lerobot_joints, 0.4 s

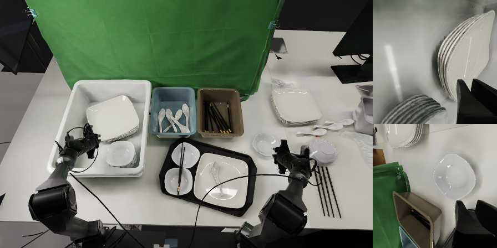R joints -39 87 -50 50 33 19, 343 -450 133, 66 1 -75, -75 -3 -66, 24. L joints 19 89 -49 -49 20 -33, 392 362 117, 68 -4 -73, 74 3 68, 15. Camera -115 -37 1039, 55 -1 -84, 3 -100 3
{"right_j1.pos": -38.9, "right_j2.pos": 86.9, "right_j3.pos": -50.0, "right_j4.pos": 50.1, "right_j5.pos": 33.3, "right_j6.pos": 19.3, "right_grip.pos": 24, "left_j1.pos": 18.7, "left_j2.pos": 88.6, "left_j3.pos": -48.6, "left_j4.pos": -49.3, "left_j5.pos": 20.1, "left_j6.pos": -32.9, "left_grip.pos": 15}

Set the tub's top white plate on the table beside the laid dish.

{"right_j1.pos": -38.5, "right_j2.pos": 84.8, "right_j3.pos": -51.6, "right_j4.pos": 45.4, "right_j5.pos": 35.7, "right_j6.pos": 25.0, "right_grip.pos": 26, "left_j1.pos": 18.7, "left_j2.pos": 88.6, "left_j3.pos": -48.6, "left_j4.pos": -49.3, "left_j5.pos": 20.1, "left_j6.pos": -32.9, "left_grip.pos": 14}
